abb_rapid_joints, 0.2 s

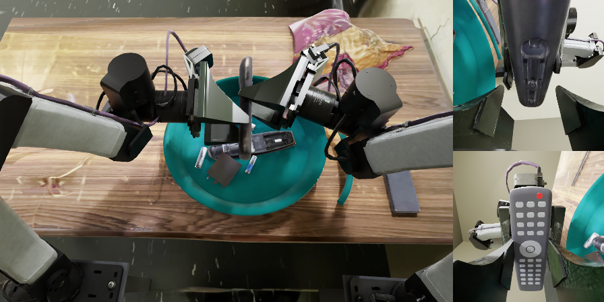R joints 25 106 36 74 -44 85, 309 -12 187, 37 93 5, 15 0 -99, 48. L joints -26 106 40 65 62 -80, 259 -1 175, 3 -100 -1, -15 -2 99, 82. Camera 7 -1 599, 43 5 -90, 5 -100 -2
T_ROB_R: MoveAbsJ [24.7,105.7,36.0,73.9,-43.7,84.9], vmax, fine, tool0;
T_ROB_R: g_MoveTo 48.0;
T_ROB_L: MoveAbsJ [-25.7,106.1,39.9,64.8,62.2,-80.1], vmax, fine, tool0;
T_ROB_L: g_MoveTo 81.9;

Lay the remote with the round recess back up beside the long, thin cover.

T_ROB_R: g_MoveTo 3.3;
T_ROB_L: MoveAbsJ [-25.7,106.2,41.2,64.5,61.9,-80.4], vmax, fine, tool0;
T_ROB_L: g_MoveTo 78.5;
